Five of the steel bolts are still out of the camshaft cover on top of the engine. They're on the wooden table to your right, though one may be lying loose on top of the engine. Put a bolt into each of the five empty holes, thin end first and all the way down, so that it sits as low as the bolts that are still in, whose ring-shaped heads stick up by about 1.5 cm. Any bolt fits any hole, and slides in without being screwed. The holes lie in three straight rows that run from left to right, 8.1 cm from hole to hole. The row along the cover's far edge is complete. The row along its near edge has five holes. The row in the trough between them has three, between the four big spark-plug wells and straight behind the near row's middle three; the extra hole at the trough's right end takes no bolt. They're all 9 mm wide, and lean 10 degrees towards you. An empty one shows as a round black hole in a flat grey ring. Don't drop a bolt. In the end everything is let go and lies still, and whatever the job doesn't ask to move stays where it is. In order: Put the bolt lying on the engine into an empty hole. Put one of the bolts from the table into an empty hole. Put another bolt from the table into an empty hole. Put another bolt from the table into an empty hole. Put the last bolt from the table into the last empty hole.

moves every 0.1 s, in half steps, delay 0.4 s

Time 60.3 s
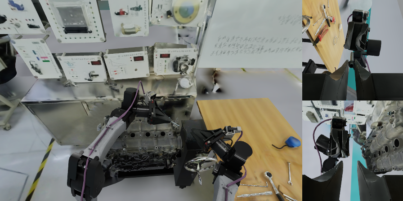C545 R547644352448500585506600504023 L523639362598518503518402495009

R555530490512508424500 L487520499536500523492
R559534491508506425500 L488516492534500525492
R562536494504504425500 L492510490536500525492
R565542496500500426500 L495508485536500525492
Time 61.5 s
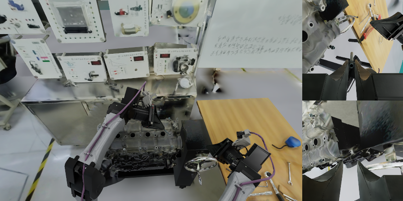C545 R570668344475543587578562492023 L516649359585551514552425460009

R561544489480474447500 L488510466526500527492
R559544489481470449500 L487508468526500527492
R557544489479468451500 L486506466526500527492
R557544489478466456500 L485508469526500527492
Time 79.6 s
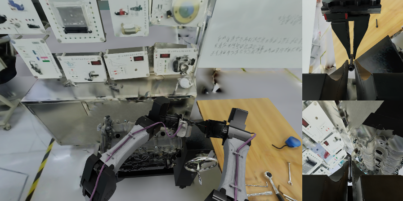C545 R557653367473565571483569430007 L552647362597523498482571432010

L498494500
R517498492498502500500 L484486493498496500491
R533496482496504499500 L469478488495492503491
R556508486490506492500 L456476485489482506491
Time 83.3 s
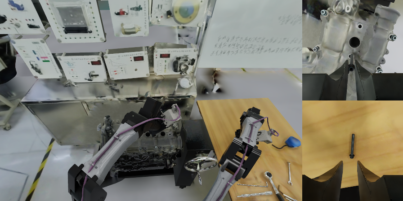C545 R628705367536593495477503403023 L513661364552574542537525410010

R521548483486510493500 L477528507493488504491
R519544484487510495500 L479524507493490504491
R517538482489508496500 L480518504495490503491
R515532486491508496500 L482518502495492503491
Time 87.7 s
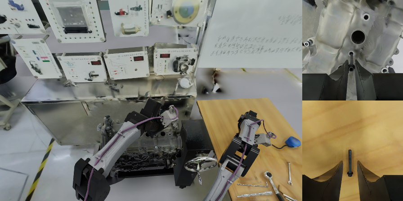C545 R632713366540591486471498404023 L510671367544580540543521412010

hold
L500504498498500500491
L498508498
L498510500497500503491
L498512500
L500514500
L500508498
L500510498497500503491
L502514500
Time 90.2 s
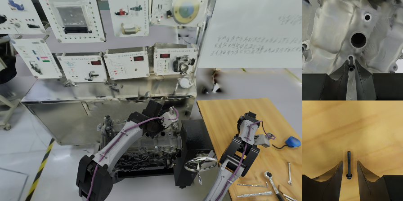C545 R632716365540591485471497404023 L510676368543582538543519412010

R500510500 L500508502
R500508500 L500504500
R500506500 L500504500
R500506502
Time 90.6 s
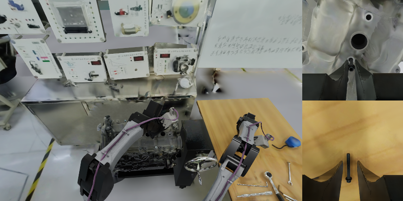C545 R632718365540591485471497404023 L510678369542583537543518411010

R500504502
R500504500
hold
hold
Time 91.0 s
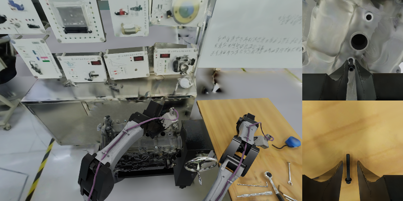C545 R632718365540591485471497404023 L510679369542583537543518411010

R500500500
L500500500
hold
hold
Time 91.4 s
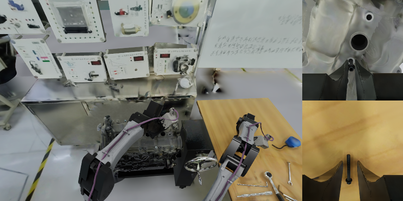C545 R632719365540591486471497404023 L510679369541583537543518411010

R500500500500500500476 L501482496500500500527
R500500500500500500476 L501464494500500500527
R498482500502500500491 L509442494509508494520
R498462500 L519432485513518487500
R480438502511496506500 L525428484519526484500
R469414509522492507500 L529418483526530480500
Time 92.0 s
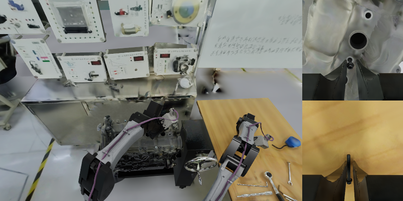C545 R632719365540591486471497404009 L509680369541584536542517411015

R462398514528490508496 L527416482528528479500
R454384516535488509496 L525420476525528482500
R447384518537488508496 L527430474523528483500
R438394516535486511496 L529438475523528483500
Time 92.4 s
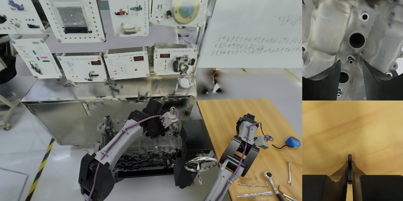C545 R630718364537592485471496404005 L511675368545582535537518409035

R432400515535486511496 L529440473523530483500
R424404517536484513496 L531436473525530482500
R422406517535484511496 L531434473525530484500
R420404520537484510496 L530434471525528484500
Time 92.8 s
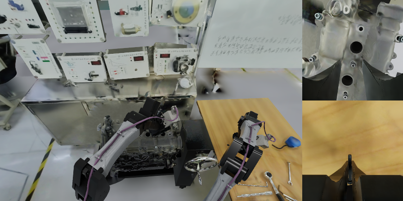C545 R622707364531595498474506404005 L515668368557574536528524407035

R418404518538484512496 L532436470525530482500
R418406516536484513496 L533438466525530482500
R418406516538486512496 L537438465525530482500
R416406517538486512496 L537438463525530482500
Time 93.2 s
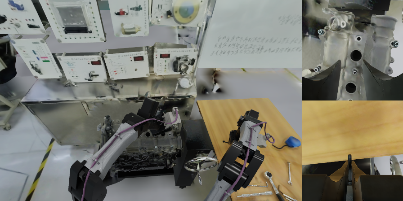C545 R612698365524596512478518404005 L519664367566566535519530406035

R417408512536486515496 L537438463523530483500
R415408513536486515496 L537438463523530483500
R414410511538486514496 L537438463525532482500
R412410509538486514496 L537440463525530482500
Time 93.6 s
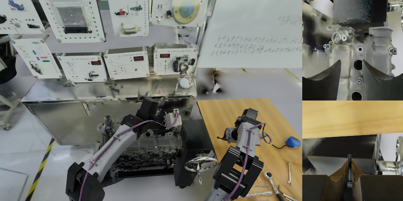C545 R601689366516595527482530406005 L523659366575558532510538408035

R411410507536486515496 L537442461525530482500
R411410505536486515496 L538442461525530482500
R413412505536486515496 L538442461523530483500
R412414501534486517496 L539446463523532483500
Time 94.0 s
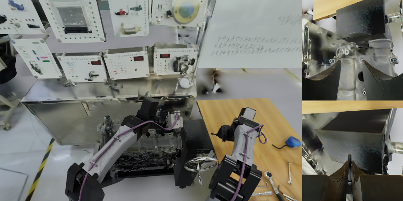C545 R590680367508591541484542411005 L529655365583549526501545411035

R410412499534486517496 L542450466523532483500
R411414497534486517496 L542454468523530483500
R409416487532488515496 L548464475523530483500
R416420482525490513496 L547478479521528485500
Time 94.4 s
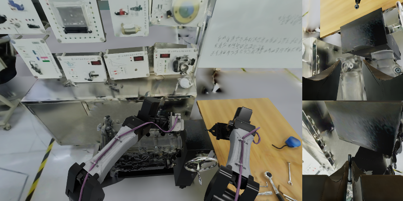C545 R578671369499584555485554417005 L534651363589540519494553415035

R424428480521492510496 L544490484516526488500
R437436483518494508496 L538492486514522491500
R458454485513496505496 L539490489514518491500
R475464489511496504496 L539484491514516491500
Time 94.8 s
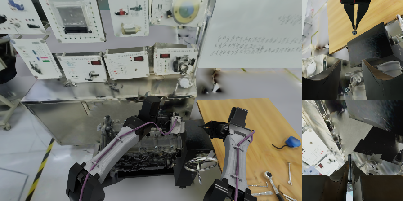C545 R568663369492576564485563424005 L538645361594531512489562422035

R484472491511496502496 L538484494512514491500
R486472493510496500496 L534486495511510494500
R486472493510496500496 L530486495511508494500
R486470493510494500496 L529484494511508494500
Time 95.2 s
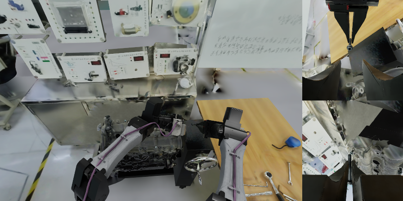C545 R559656367487572569483567427005 L544648361596527504484566427035

R488474492508496498496 L529482494511508494500
R491484496504496499496 L530484495509508494500
R496492499 L525482494509506494500
R498496500 L519480492509506494500
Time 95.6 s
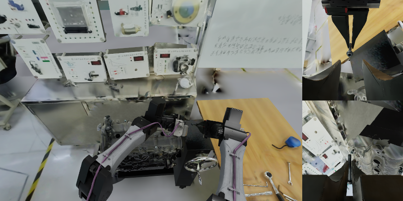C545 R558656367487571569482567428005 L547649362597526501483568428035

L514478491507504494500
L514478489507504496500
L512480489505504497500
R500496502 L512480489507504496500
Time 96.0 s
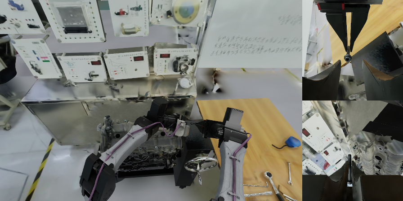C545 R557653366486569571483569430005 L549650363597524499482569430035

R502496502 L510484492505504497500
R502496502 L507488494
R502496502 L502488500
R503494503 L500494500
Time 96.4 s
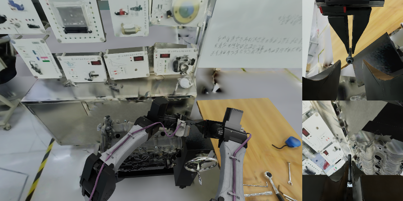C545 R557653366485569571483569430005 L550649363597524499482570431035

R502496502
hold
hold
hold
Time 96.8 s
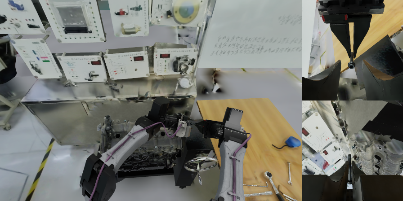C545 R557653366485569571484569430005 L551648362597523498482571432035

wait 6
L500500500500500500465
L500500500500500500465
L500500500500500500484
L500500500500500500491
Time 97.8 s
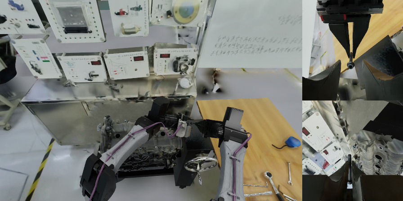C545 R557652366485568571484570430005 L551647362597522498482572433035

L500500500500500500491
L500500500500500500491
hold
hold
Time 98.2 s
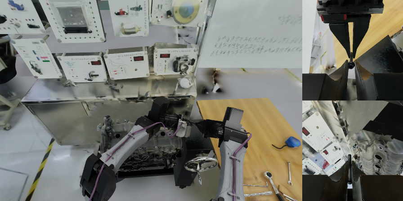C545 R557653366485568571484570430005 L551647362597522498482572433010

hold
hold
R500502502500500500520
R500502502500500500520
R500502500500500500515
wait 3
R516490488 L484492493496496501491
R531484475 L471484488494492501491
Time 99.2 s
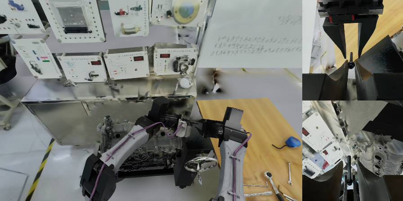C545 R557653366485569571484569430023 L551647362597522498482572433010

R552476466 L452482486488482503491
R566468465506498499500 L437474483482470504491
R552470474507494496500 L441468491484470503491
R552480476506492499500 L434470500484464503491
R558484475506490499500 L428488508479460505491
R551484481506492499500 L433502511479464507491
